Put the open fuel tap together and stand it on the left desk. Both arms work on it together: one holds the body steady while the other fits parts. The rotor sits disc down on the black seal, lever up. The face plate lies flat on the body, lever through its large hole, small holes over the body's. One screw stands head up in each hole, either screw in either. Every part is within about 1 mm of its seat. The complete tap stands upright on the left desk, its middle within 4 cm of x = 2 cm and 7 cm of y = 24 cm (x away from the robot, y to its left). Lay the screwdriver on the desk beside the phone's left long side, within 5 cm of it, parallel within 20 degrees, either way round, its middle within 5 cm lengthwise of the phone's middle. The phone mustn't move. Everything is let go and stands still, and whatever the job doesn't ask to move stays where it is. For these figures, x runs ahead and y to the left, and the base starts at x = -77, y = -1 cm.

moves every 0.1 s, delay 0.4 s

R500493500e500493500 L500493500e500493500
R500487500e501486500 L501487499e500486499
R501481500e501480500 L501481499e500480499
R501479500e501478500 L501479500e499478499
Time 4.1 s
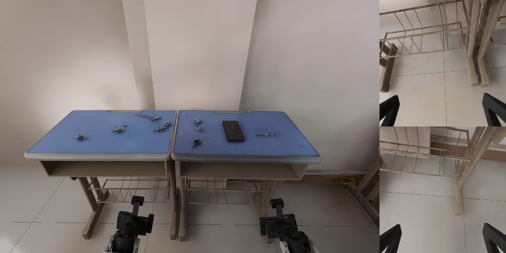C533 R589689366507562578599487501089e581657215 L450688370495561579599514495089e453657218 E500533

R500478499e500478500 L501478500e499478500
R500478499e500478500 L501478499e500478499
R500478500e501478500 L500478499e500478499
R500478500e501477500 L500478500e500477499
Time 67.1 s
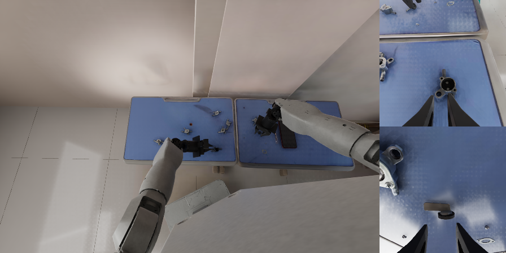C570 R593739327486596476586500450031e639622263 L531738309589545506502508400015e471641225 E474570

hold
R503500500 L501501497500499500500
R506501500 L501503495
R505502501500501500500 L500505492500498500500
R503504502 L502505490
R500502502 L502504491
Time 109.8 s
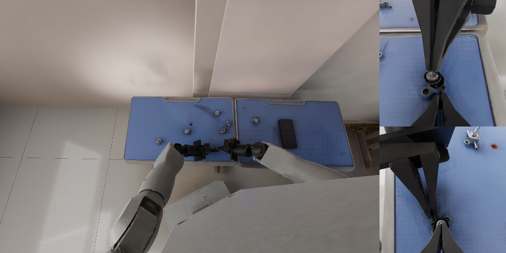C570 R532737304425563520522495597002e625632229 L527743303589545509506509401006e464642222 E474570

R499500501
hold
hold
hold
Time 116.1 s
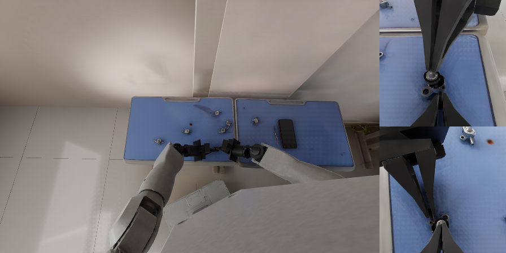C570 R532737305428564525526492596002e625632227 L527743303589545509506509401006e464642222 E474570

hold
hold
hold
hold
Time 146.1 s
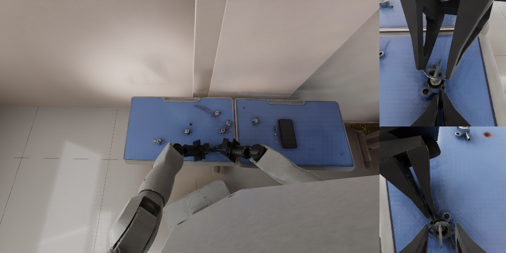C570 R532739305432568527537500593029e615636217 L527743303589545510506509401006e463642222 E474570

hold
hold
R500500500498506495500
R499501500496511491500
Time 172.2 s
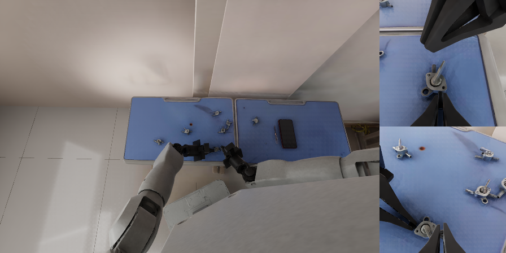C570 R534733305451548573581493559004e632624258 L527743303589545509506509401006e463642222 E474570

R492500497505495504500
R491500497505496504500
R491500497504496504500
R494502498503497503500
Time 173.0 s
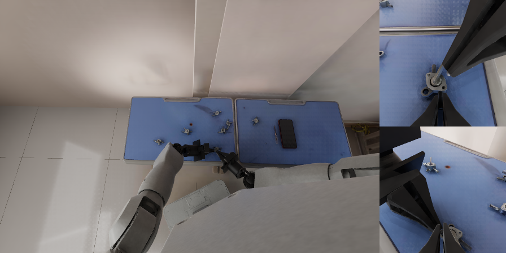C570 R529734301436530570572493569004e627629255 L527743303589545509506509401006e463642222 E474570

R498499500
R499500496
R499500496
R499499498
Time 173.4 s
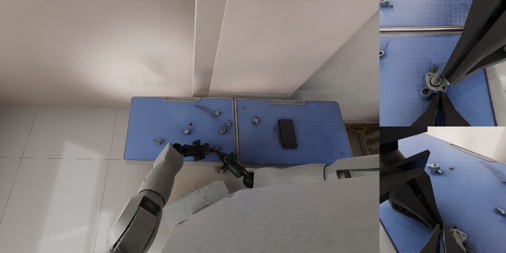C570 R527735303433526569570492571004e625631254 L527743303589545509506509401006e463642222 E474570

R499498499
hold
hold
R499499500e500500497
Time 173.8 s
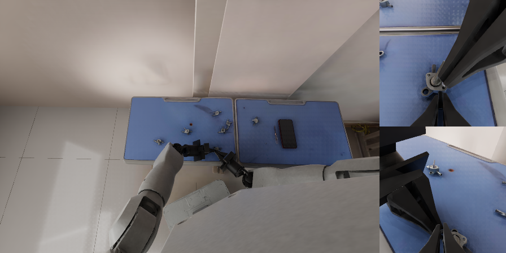C570 R527735302433526569570493571004e624631253 L527743303589545509506509401006e463642222 E474570

R497498499e499502488
R496499498500500501500e498504477
R497501496e497506469
R500503491e497505466
R505505490e499503469
R506506491498500498500e500501479
R504504494e500500490
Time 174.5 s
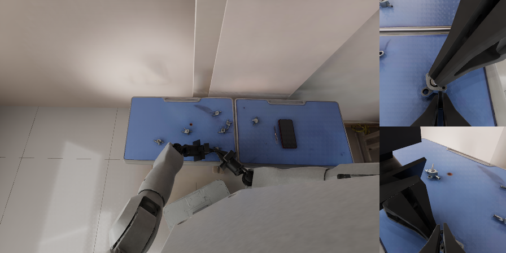C570 R526733304432524569570493571004e624632247 L527743303589545509506509401006e463642222 E474570

R501501497
hold
R499498503
R499498502
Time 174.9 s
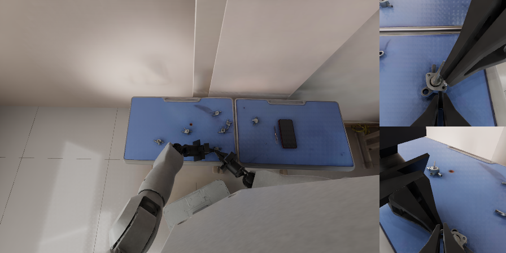C570 R528736300433527569570493571004e624633238 L527743303589545509506509401006e463642222 E474570

R499499502
hold
hold
R497498500e497501494
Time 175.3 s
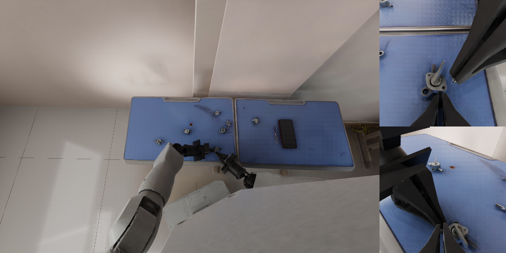C570 R529736300433527569570493571004e624633237 L527743303589545509506509401006e463642222 E474570

R494498499501500501500e493504483
R494498499e488506470
R497501493e485506460
R504506486e487503459
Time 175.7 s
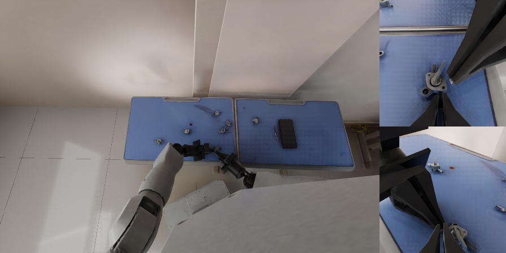C570 R528736300432527569570492571004e623633236 L527743303589545509506509401006e463642222 E474570

R506507485497501499500e491501471
R503505489e497499486
R500501493
R500500498
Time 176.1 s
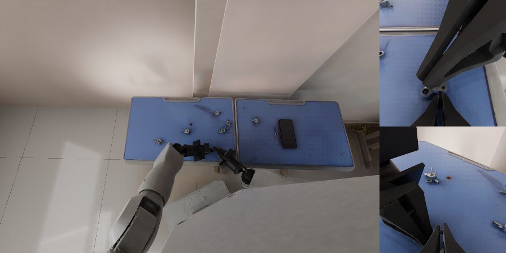C570 R527733304432523570570491571004e619636227 L527743303589545509506509401006e463642222 E474570

hold
hold
hold
hold
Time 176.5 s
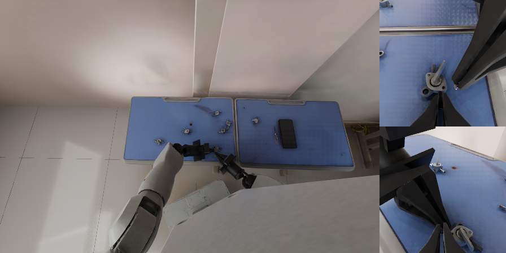C570 R527736299433527569570493571004e617636220 L527743303589545509506509401006e463642222 E474570

hold
R501500501
R502500502
R502499503499499500500
R501499504
R503500505
R502500505500499500500
R501500504
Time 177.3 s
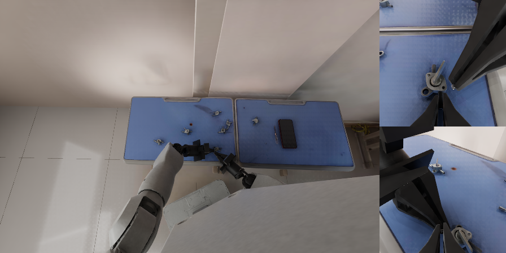C570 R527736300432527568569493572004e617636221 L527743303589545509506509401006e463642222 E474570

R502500505
R502500504499499501500
R502501504
R502500504
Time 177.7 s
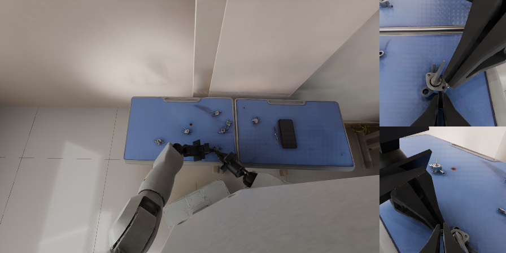C570 R527736301431527567568493573004e618636222 L527743303589545509506509401006e463642222 E474570

R501499502
hold
hold
R501500497
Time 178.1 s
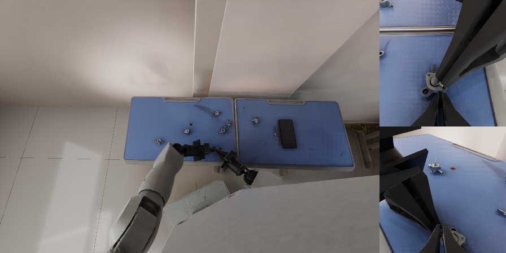C570 R528736303430527566568494573004e618636223 L527743303589545509506509401006e463642222 E474570

R501501495
R500502494
R500501494
R501502497499499499500
R501502500
R500502501499498500500
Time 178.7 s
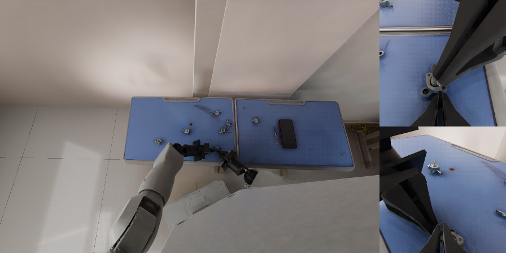C570 R528736303430527566568494573004e618636224 L527743303589545509506509401006e463642222 E474570

R500502501
R502502501
R500500502
hold
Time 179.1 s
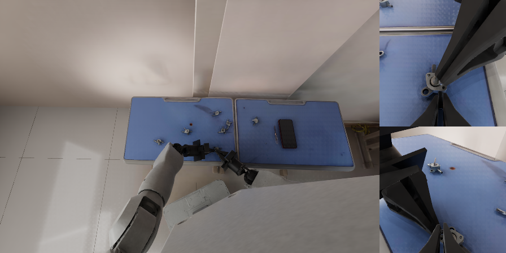C570 R528737302429527565566495575004e618636224 L527743303589545509506509401006e463642222 E474570

hold
hold
R500501500499499500500
R501502500498498499500
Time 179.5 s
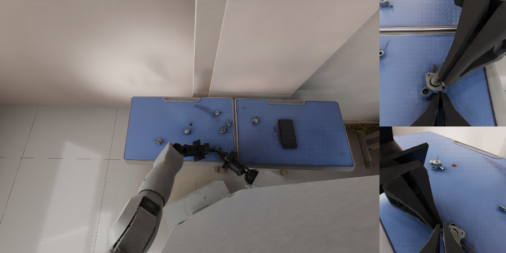C570 R529738302429528564566495575004e618636224 L527743303589545509506509401006e463642222 E474570

hold
hold
hold
hold
hold
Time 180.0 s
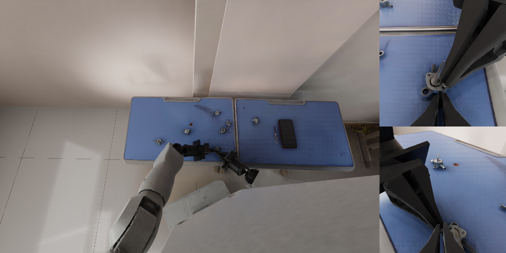C570 R529738302428529563565496576004e618636225 L527743303589545509506509401006e463642222 E474570

hold
R500499499
R501498499
R502499499
R503499499
R503498499
R502498499
R502498500
R501497499501501500500
R499496500502503501500
R497496500502504501500e493502489
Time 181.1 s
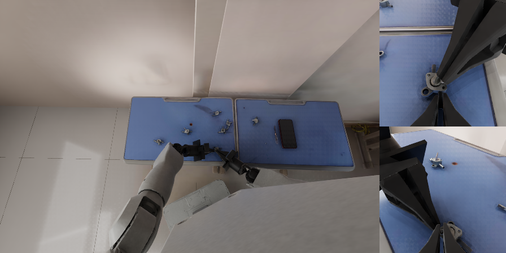C570 R530738302428530563565495576004e619635225 L527743303589545509506509401006e463642222 E474570

R496496498502504500500
R496497496
R496498496
hold
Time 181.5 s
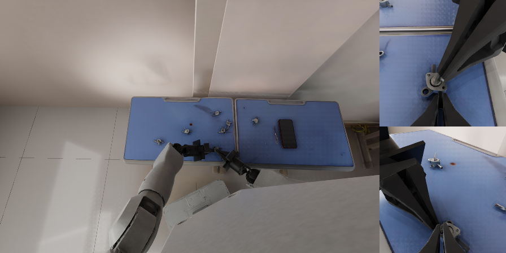C570 R530738303430529565566494575004e619635224 L527743303589545509506509401006e463642222 E474570

hold
hold
hold
R501500500500499500500
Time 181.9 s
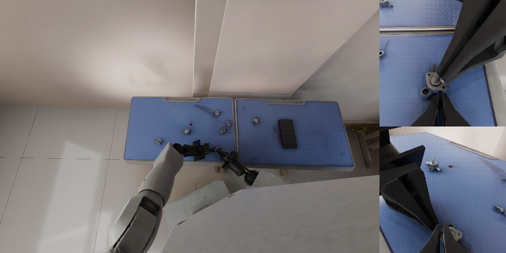C570 R529737302431528567568494573004e617636222 L527743303589545509506509401006e463642222 E474570

R501501501
R502502502499498500500
R501502501
R501502502499498500500
R502502503
R501500503
hold
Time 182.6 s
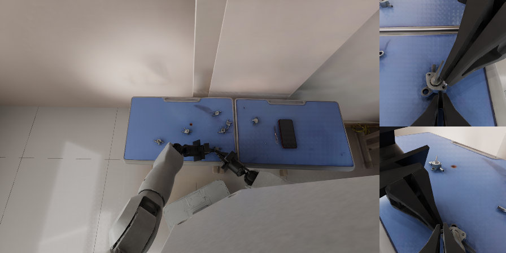C570 R528737301430528565567495574004e617636222 L527743303589545509506509401006e463642222 E474570

hold
hold
R500500500499499501500
R500502500499498500500
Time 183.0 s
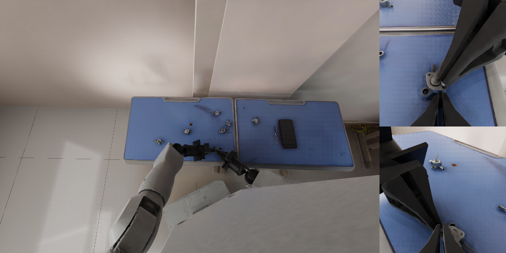C570 R529738302429529564566495575004e617636223 L527743303589545509506509401006e463642222 E474570

R501503501499498500500
R501502501499497500500
hold
hold
hold
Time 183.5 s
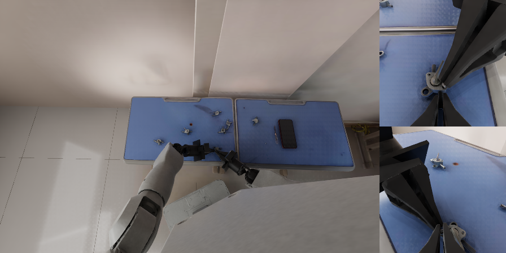C570 R529738302428529563565496576004e618636224 L527743303589545509506509401006e463642222 E474570

hold
hold
R498501499
R497501499
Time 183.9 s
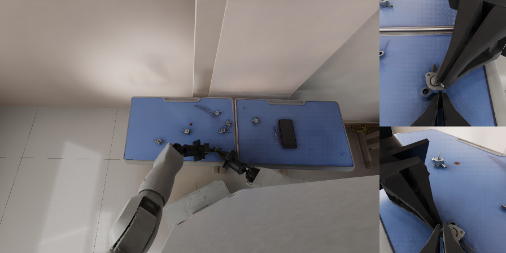C570 R529739302427530561563496577004e618636225 L527743303589545509506509401006e463642222 E474570

R498501499
hold
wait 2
R502501500499499499500
R503501501
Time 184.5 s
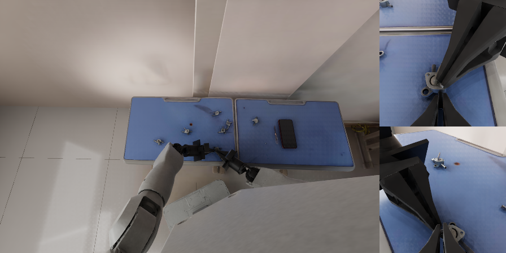C570 R529739303426529561563496578004e618636225 L527743303589545509506509401006e463642222 E474570

R502501501
hold
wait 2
R500500500499500500514
R500500499499500500506
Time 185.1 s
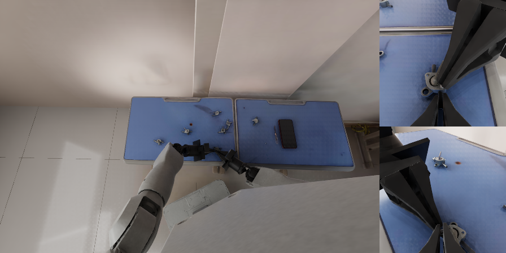C570 R529739302426530560562496578004e618636225 L527743303589545509506509401006e463642222 E474570

hold
hold
R499498501
R499498501
hold
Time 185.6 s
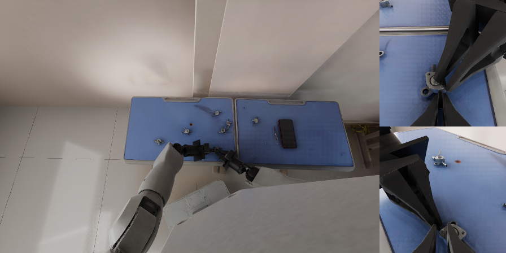C570 R529740302426531560563497578009e618636225 L527743303589545509506509401006e463642222 E474570

R500497500501499501500
R501496499501499502500
R500495499501499502500
R501495499501499502500
R500496500
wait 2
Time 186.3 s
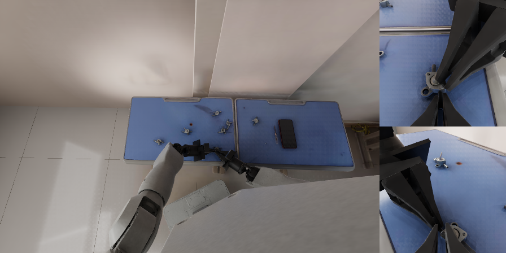C570 R528739302425529560562497579008e618636226 L527743303589545509506509401006e463642222 E474570

hold
R504490498
R508481496
R521479493499501498500
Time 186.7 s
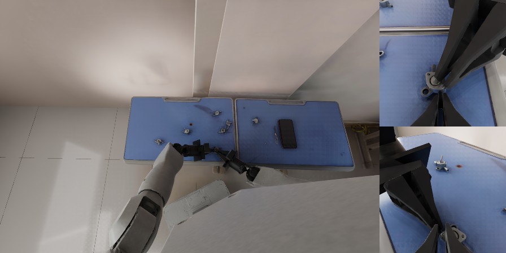C570 R528738302424528559561497579008e619636226 L527743303589545509506509401006e463642222 E474570

R532482492497502496500
R529488493498502496500
R527496500494505492518
R526501507491509489518
R525498510490510488511
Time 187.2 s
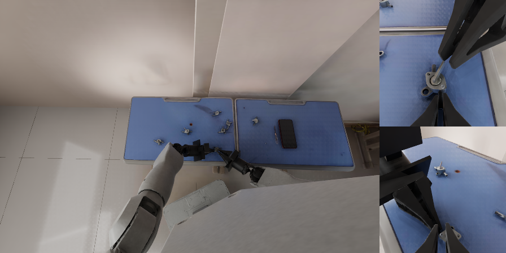C570 R534731300425529560562498579008e626631224 L527743303589545509506509401006e463642222 E474570

R526498511489509488500
R528500510488509489500
R531500512488510489500
R528501510488510489500
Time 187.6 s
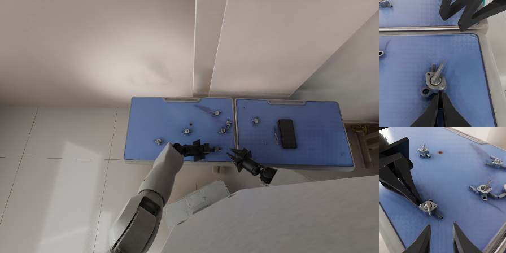C570 R545731302437546563570497572025e636624222 L527743303589545509506509401006e463642222 E474570

R527501509487509489500
R526500510487509490500
R527499513487510490500
R527499513487510491500
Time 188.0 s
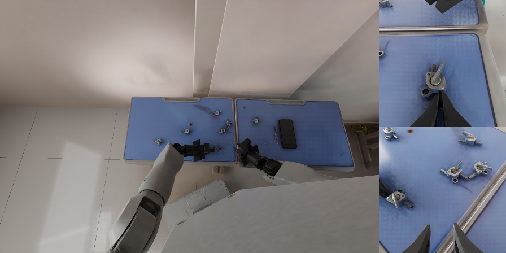C570 R557732307455566560579497561025e640621223 L527743303589545509506509401006e463642222 E474570

R526500512487509492500
R526501512486509492500
R527501513486510492500
R526499516486510493500
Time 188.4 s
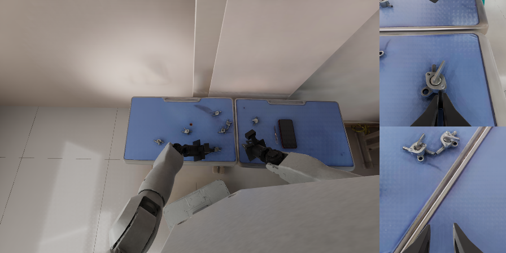C570 R568733311473582550586497550025e642619225 L527743303589545509506509401006e463642222 E474570

R525499516486510493500
R525501515486509494500
R525502514486509495500
R515501509491506497500
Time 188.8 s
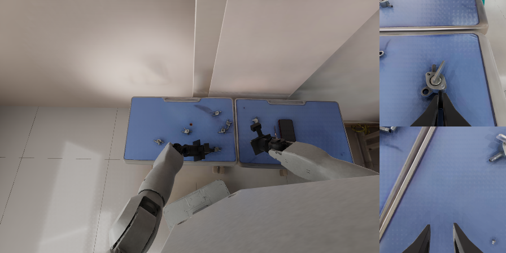C570 R579733315488593534592497539025e642620228 L527743303589545509506509401006e463642222 E474570

R512500508493505497500e502497520
R513501506492506497500e505494525
R515500507491504497500
R517497512497503497500
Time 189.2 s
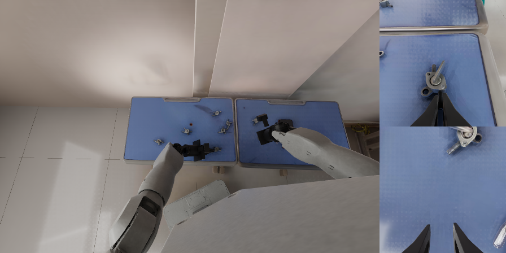C570 R589734320498598518596496529025e640622233 L527743303589545509506509401006e463642222 E474570

R508499508499502499500
R506504498497502499500e510488519
R504505495497501499500e513485523
R506504497498499499500
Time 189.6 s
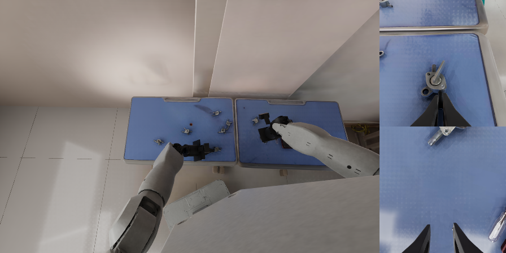C570 R594735322502600507598496522025e640621240 L527743303589545509506509401006e463642222 E474570

R512499509500499498500
R506501504499498499500e507489518
R501503497e508488519
R502501499
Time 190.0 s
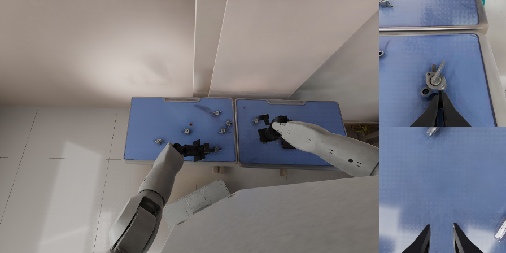C570 R594738317502600501598498521025e642619246 L527743303589545509506509401006e463642222 E474570

R505496510
R503498504
R501499501
hold
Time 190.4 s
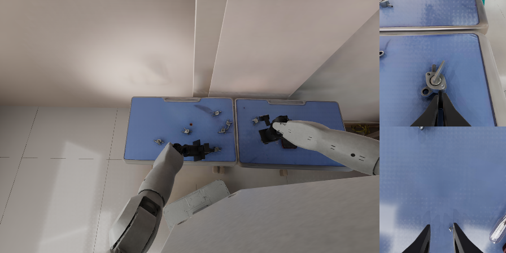C570 R594739317502600500597498523025e644616250 L527743303589545509506509401006e463642222 E474570

R499499501e501497504
R497499502500499500500e503493512
R498499503e506487521
R502497506e508483525
R507495508e508482523
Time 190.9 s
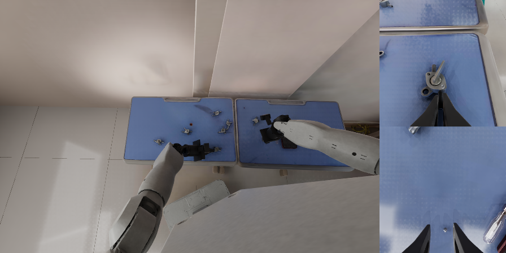C570 R595739318502600501597498523025e645614252 L527743303589545509506509401006e463642222 E474570

R508495509e506486517
R505496507e503493508
R502497505
hold
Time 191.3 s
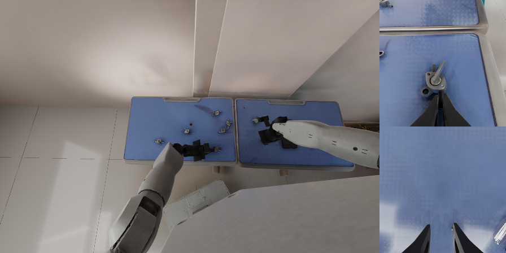C570 R594739316502600499597499524025e647611258 L527743303589545509506509401006e463642222 E474570

hold
hold
hold
R499500499e500499502
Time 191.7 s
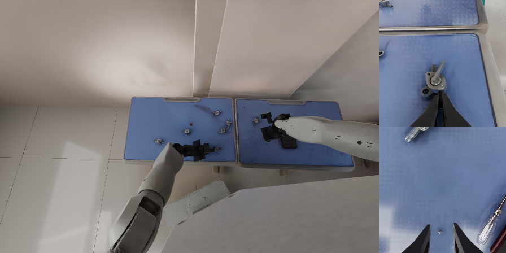C570 R596738320503600502597497524025e648608262 L527743303589545509506509401006e463642222 E474570

R498500499e500496507
R497500500e501492514
R498497505e501489519
R503494512e503486521
R505493514e503486518
R504494511e502490513
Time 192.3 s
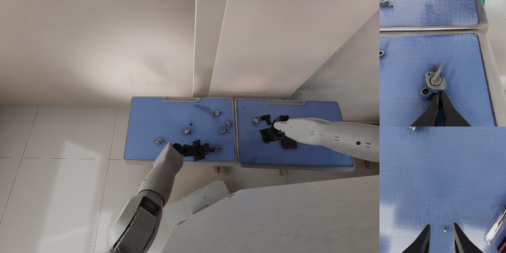C570 R594740315502600499597499524025e648607264 L527743303589545509506509401006e463642222 E474570

R502496507e501495506
R499498503
R499499501
hold
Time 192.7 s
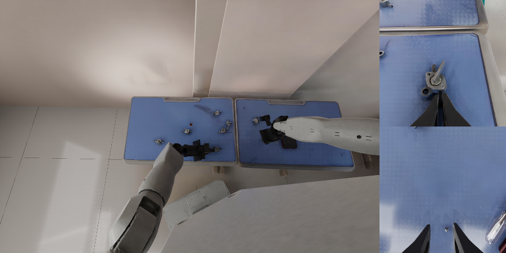C570 R595739318503600501597497524025e649604269 L527743303589545509506509401006e463642222 E474570

hold
R499499500e500498502
R497499500e499496506
R497499500e499493512
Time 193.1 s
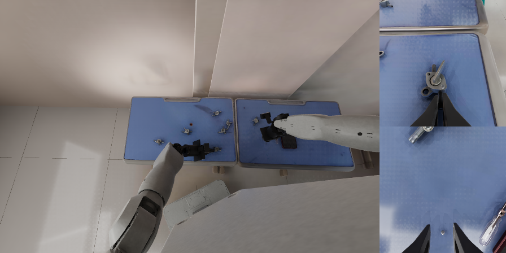C570 R595738320502600501597497524025e649603271 L527743303589545509506509401006e463642222 E474570

R498497506e499490516
R500495512e499489518
R502495512e499489515
R501494512e500492511
R501496508e500495505
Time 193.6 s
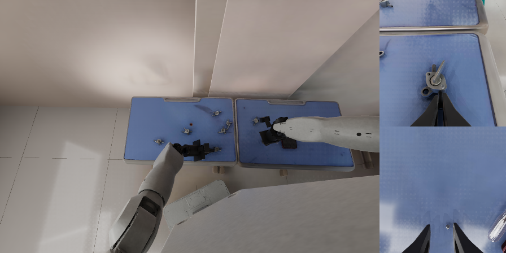C570 R595740315503600499597498524025e648602273 L527743303589545509506509401006e463642222 E474570

R500497504
hold
hold
hold
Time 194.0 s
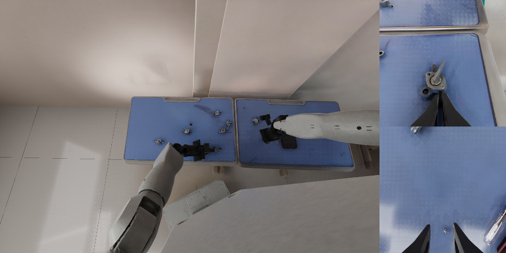C570 R595739318502600501597498524025e648599278 L527743303589545509506509401006e463642222 E474570

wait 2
R501502498499500500493
R501505497498500500493
R500504497498500500495
R501504497
R500505496498501501500
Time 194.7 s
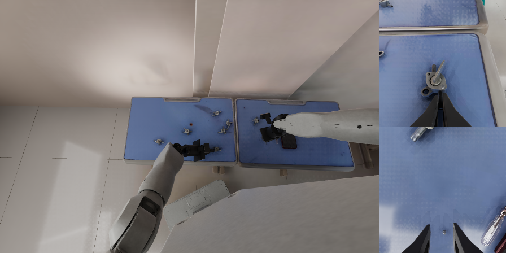C570 R595738319502600501597498524023e648599278 L527743303589545509506509401006e463642222 E474570

R498505496
R499503497498499500500
R500502496
R500503496498499500500
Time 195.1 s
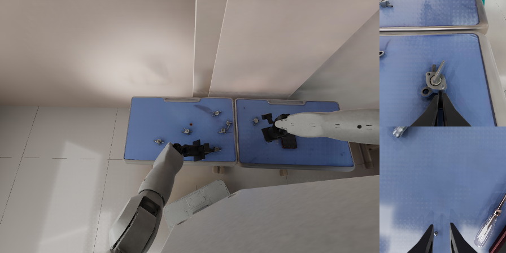C570 R597740319502600499597498523018e648599278 L527743303589545509506509401006e463642222 E474570

R499503498
R500501498
R498500499
hold
